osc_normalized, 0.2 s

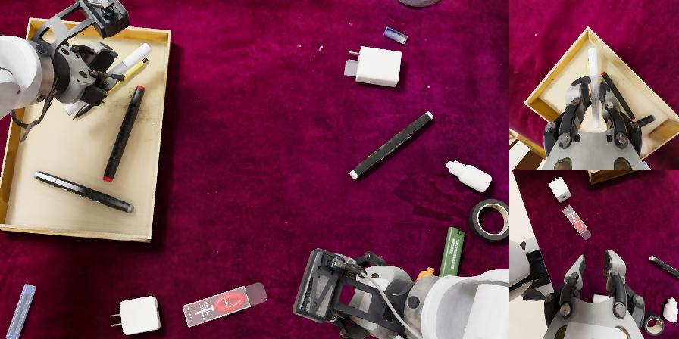R 274 -60 107, 22 64 -73, 95 -32 0, 35. L 565 222 67, 35 -42 -84, -77 -64 0, 13. Camera 218 21 911, 24 0 -97, 0 -100 0

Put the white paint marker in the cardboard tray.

[0.000, 0.000, 0.000, 0.000, 0.000, 0.000, 0.42, -0.002, 0.097, -0.047, -0.003, 0.000, 0.006, 1.00]
